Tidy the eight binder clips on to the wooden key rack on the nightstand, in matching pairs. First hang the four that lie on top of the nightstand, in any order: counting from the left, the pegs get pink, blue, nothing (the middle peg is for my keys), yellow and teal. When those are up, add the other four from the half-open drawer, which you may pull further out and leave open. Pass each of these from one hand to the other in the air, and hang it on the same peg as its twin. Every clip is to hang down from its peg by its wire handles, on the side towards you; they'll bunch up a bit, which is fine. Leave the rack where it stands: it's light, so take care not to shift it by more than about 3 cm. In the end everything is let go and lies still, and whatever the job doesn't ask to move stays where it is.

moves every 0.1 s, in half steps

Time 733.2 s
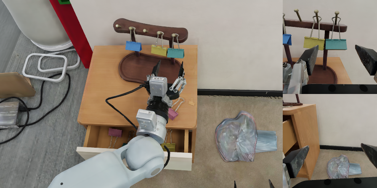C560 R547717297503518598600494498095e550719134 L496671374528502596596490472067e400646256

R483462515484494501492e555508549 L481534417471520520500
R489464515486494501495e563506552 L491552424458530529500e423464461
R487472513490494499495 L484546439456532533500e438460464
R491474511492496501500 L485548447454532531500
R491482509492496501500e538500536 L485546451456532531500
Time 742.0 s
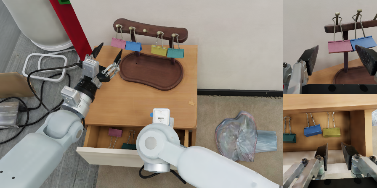C560 R487720325504595531599499489027e560641253 L450672395542500591590511458067e386635250

R497500486 L477502419500498500500
R496500468 L489512388498490496500
R497500454 L510520369496484494500e428500438
R492502430 L531528354494484492500e436514442
R489502417 L529526354493482490500
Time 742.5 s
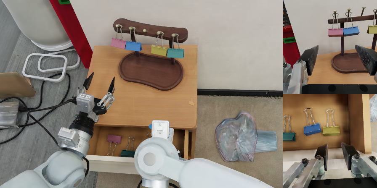C560 R486719315505595532599499488026e564642252 L444675366527500596596508473067e369633236

R486504411 L533528352493482490500
R486504411 L527526354494482492500
R487504421 L526526368494484492500e483534483
R490504431 L521524382494486492500e489542491
R493504452 L515520419496490494500
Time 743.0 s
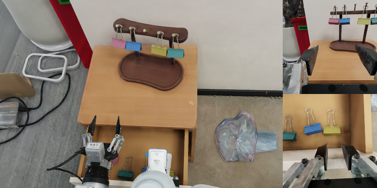C560 R483719298504595532599499489026e567642251 L447680335510502600600502490067e364637231

R496504468 L515512449498496496500
R499504484 L509506477
R501504490e504490500 L505504492
R502504494e504490500
R502504494
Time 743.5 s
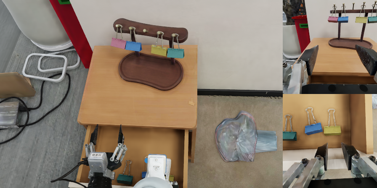C560 R483720295504595531599499489026e568641251 L448681330508503600600500492067e364638232

R502502496
R502502496
R502502496
R502502496
R502502496
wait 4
R501510514
R502518526
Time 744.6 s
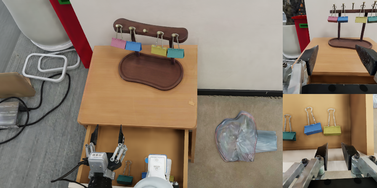C560 R483721296504595531599499490026e567641251 L448681330509503600600500491067e365638232

R506534556496502500500
R507546576494502500500
R511548579494504500500
R511544571
R507530554
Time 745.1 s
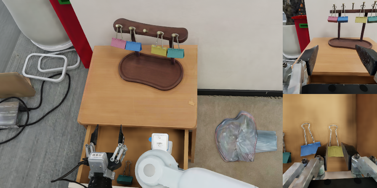C560 R484731311504596527599499489026e563645252 L448681330509503600600500491067e365638232

R506520534498502500500e486526501
R501508518e492520501
R499502508
R498496506
R498498506
R500498504
R500498504
R500498504
R500498504
R500498504
R500498504
R500498504
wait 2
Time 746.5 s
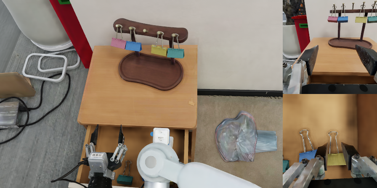C560 R485733314503597526599499489026e562649252 L448681330509503600600500491067e365638232

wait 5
R500514504
R498530506
R500544504
R500548502
R502536502
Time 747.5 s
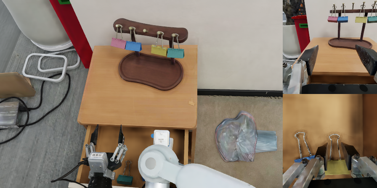C560 R484740315503596526599499489026e560652252 L448681330509503600600500491067e365638232

R502522500e496524496
R500508500500500500474e500520496
R498504498500502500474
R502502500500500500483
R502502500500500500486 Le498512496
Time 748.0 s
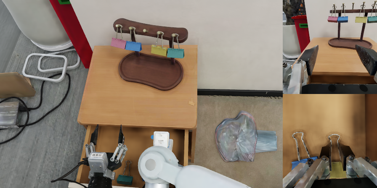C560 R484742316504596526599499489015e560654252 L448681330509503600600500491067e364639232

R502486498500500500486 Le496512496
R502470498500502500486
R500430504504500500490
R499402508508500499490
R497380516520498501490
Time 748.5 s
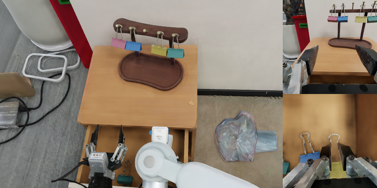C560 R485728316505595530599498489015e562649252 L448681330509503600600500491067e364640231

R497372518530498500490
R498372530536498498490
R495376540538496498490
R498388560536496498490
R501398576534498498490
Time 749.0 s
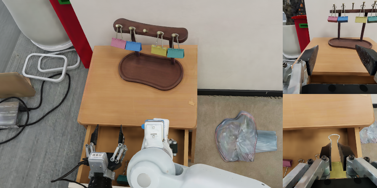C560 R484701325506583555600499490015e565638252 L448681330509503600600500491067e364640231

R502410590534498498490e490442499
R502416596532498498490e484444501
R508426592528500494490 L524502500
R507436584526500496490 L548504501
R504458556518500499490 L598506502e566540566
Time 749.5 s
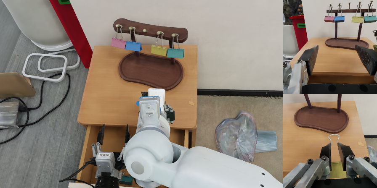C560 R485681348506565576600499492015e562628252 L455681331508503600600501492067e370642236

R506474536510500499490 L629510504e593558580
R501488516 L634510503
R500494506 L617510505
L576506505e564546534
Re496484498 L548504503e537546514
